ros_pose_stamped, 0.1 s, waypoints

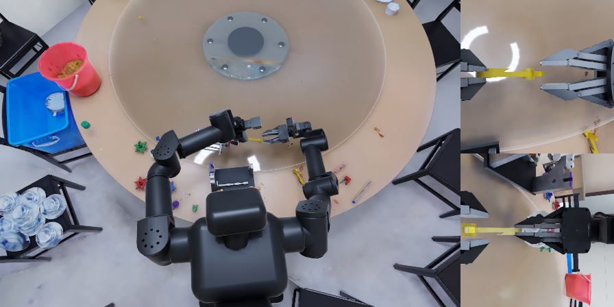R 475 -201 123, 0 94 -35, 100 0 0, 27. L 478 -95 127, 0 -35 -94, -100 1 0, 8. Camera 10 4 1258, 33 -1 -94, -9 -100 -2
right_pose: {position: {x: 0.4754, y: -0.2013, z: 0.1228}, orientation: {x: -0.581, y: -0.580, z: -0.406, w: 0.402}}
right_gripper: {position: 0.0270}
left_pose: {position: {x: 0.4782, y: -0.0947, z: 0.1265}, orientation: {x: 0.693, y: -0.698, z: 0.125, w: 0.128}}
left_gripper: {position: 0.0079}

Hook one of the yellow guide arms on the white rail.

right_pose: {position: {x: 0.4406, y: -0.2500, z: 0.1579}, orientation: {x: -0.609, y: -0.611, z: -0.357, w: 0.358}}
right_gripper: {position: 0.0281}
left_pose: {position: {x: 0.4781, y: -0.0950, z: 0.1268}, orientation: {x: 0.696, y: -0.695, z: 0.127, w: 0.127}}
left_gripper: {position: 0.0000}
